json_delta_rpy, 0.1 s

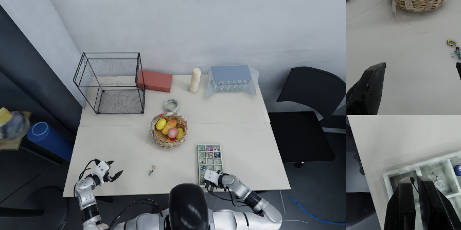R 183 -127 51, 21 60 -77, 93 -35 -2, 5. L 249 304 144, 61 -61 -50, -70 -71 1, 63. Camera 23 56 1056, 48 -3 -88, -4 -100 1

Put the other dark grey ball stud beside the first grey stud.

{"right": {"position": {"x": -0.2, "y": -0.1, "z": -3.2}, "grip": 0.00}, "left": {"grip": 0.78}}
